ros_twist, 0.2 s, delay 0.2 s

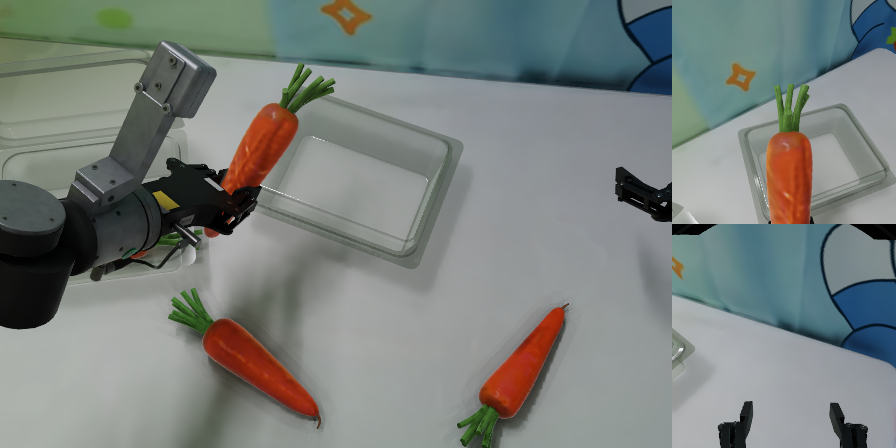R 465 -313 144, 77 24 -59, 27 -96 -4, 70. L 437 113 157, 54 -47 -70, -62 -78 4, 25. Camera 107 10 836, 39 1 -92, 1 -100 0

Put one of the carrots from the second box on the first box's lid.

right_twist: {linear: {x: 0.000, y: 0.000, z: 0.000}, angular: {x: 0.00, y: 0.00, z: 0.00}}
right_gripper: {position: 0.070}
left_twist: {linear: {x: 0.043, y: -0.078, z: 0.001}, angular: {x: 0.10, y: 0.22, z: 0.25}}
left_gripper: {position: 0.018}
